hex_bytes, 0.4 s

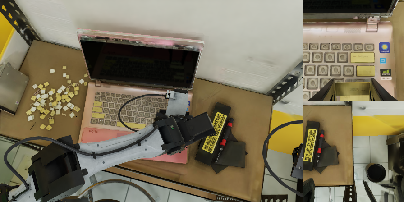R 349 584 71, 14 88 45, 97 -2 -25, 98. L 64 826 234, 4 80 60, 100 2 -9, 39. Camera 895, 0 95 32, 100 0 0

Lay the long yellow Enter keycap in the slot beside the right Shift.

80080080080080080000078D8448887EB8197F0A69
